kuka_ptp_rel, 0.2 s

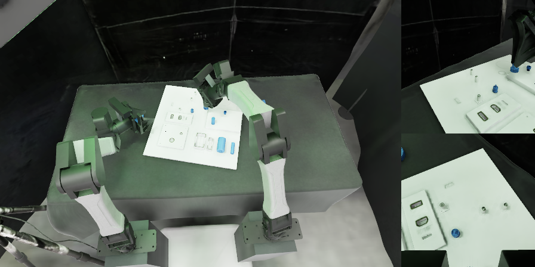R joints 14 127 107 -34 -26 -27, 508 -67 76, 42 55 -73, 77 -64 -4, 12. L joints 8 109 51 41 56 14, 459 182 86, 65 -74 -16, -75 -66 0, 54. Camera -117 -12 889, 51 -2 -86, -7 -100 -2

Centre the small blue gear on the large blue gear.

R: PTP_REL {A1 -0.11, A2 -0.56, A3 0.66, A4 -3.50, A5 -2.94, A6 -4.41}
R: GRIP(5.2)
L: PTP_REL {A1 -1.66, A2 0.05, A3 -0.76, A4 1.06, A5 2.41, A6 0.06}
L: GRIP(53.3)
